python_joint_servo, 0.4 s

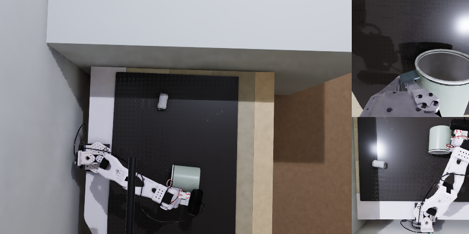R joints 24 46 -52 82 108, 276 -116 52, 21 -9 -97, 16 99 -6, 0. Camera 254 83 1394, 0 5 -100, 100 3 0
arm.servo_j([0.416, 0.810, -0.900, 1.428, 1.880])
arm.gripper.move(0.000)

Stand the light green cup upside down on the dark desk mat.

arm.servo_j([0.406, 0.852, -0.981, 1.461, 1.874])
